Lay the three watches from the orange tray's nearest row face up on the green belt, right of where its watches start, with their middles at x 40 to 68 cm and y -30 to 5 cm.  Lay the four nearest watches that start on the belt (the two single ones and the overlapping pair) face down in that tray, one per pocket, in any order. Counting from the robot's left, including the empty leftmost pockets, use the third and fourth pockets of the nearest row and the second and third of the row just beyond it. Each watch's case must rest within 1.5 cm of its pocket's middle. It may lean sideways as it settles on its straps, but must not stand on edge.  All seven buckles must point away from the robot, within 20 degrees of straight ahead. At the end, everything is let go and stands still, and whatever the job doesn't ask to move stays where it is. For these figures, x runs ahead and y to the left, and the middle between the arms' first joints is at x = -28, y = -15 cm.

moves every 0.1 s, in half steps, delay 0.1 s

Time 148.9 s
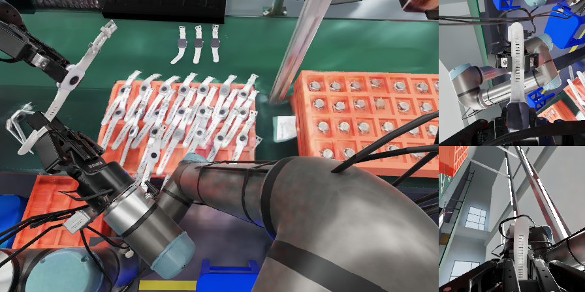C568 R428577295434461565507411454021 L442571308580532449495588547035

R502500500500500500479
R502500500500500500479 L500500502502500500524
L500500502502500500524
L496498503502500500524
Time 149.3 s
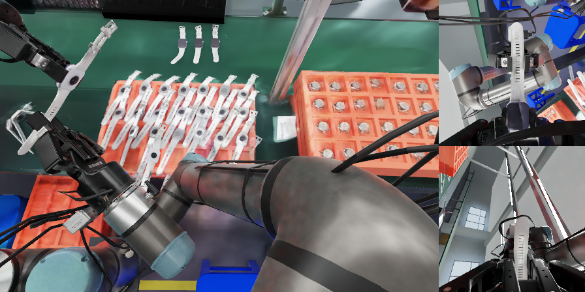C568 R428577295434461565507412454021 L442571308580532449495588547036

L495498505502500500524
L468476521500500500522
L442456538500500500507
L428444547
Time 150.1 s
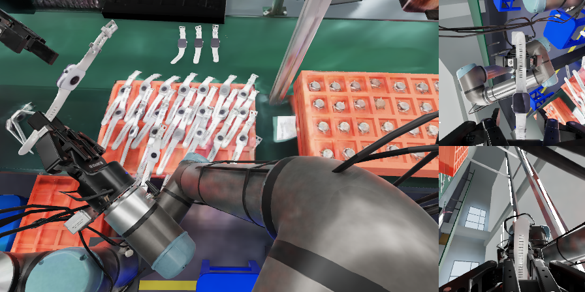C568 R429577295434461565507411454021 L431563315580532449495588548059

L487490507
L495496503
hold
hold
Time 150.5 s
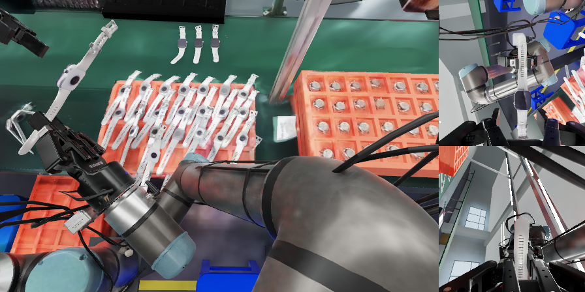C568 R429577295434461565507411454021 L430562316580532449495588548059

R498502500
R493506506497500496490
R488512511496502491490
R479520517493502485490
R472528524489502478490
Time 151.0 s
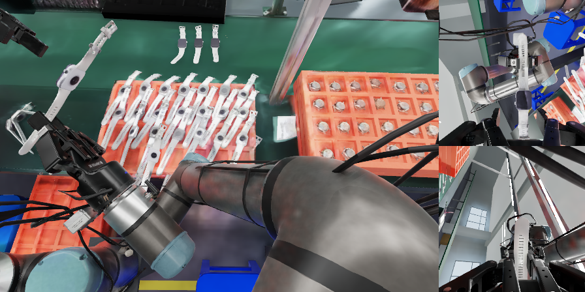C568 R427578296434465566504410456021 L430562316580532449495588548059

R465538530486502472490
R461550537481502467490
R459562541477504460490
R460574543474504454490
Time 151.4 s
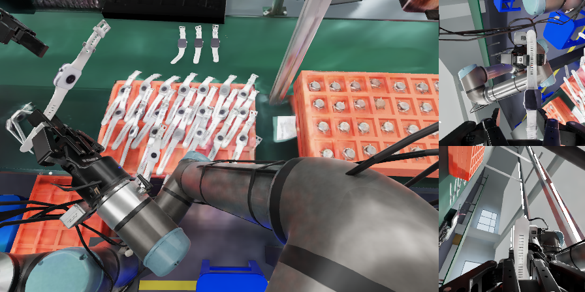C568 R423583299431476568494408461021 L430562316580532449495588548059

R462586544474504450490
R466598544470504445490
R473610540470504441490
R483620536467504437490
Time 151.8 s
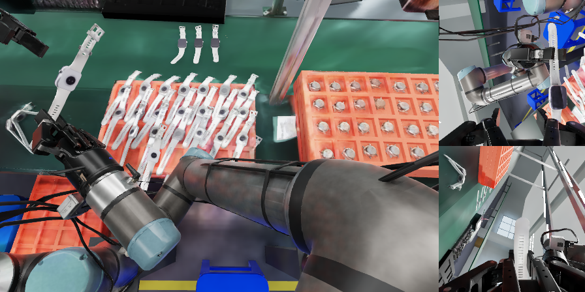C568 R418593305429499571473408472021 L430562316580532449495588548059

R494628532466504435490
R505636525464504434490
R520640516464504432490
R535642509461504430490
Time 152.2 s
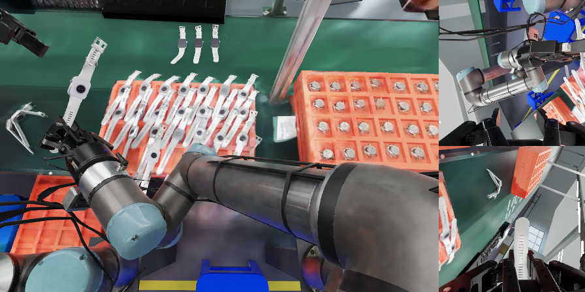C568 R418610309435532569446417487021 L430562316580532449495588548059

R549644498461504430490
R563642489461504430490
R576638480461504430490
R588630472461502430490
